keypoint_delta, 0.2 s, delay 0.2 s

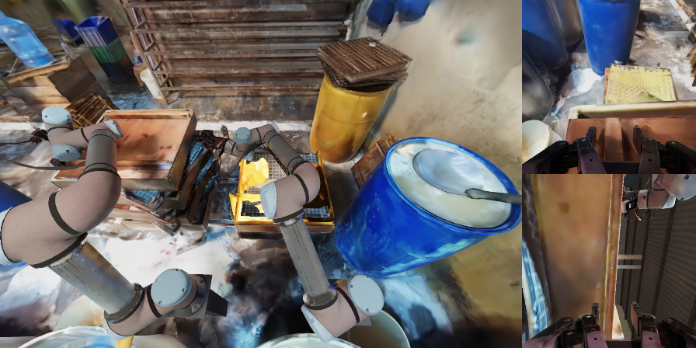R -359 702 827, -94 -13 32, 13 -99 -4, 44. L -918 661 614, -56 83 2, 3 0 100, 52. Camera 1724, -2 78 62, 100 2 0

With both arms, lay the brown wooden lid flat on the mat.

R500500500501496500499504500 L500501500499500460502500540
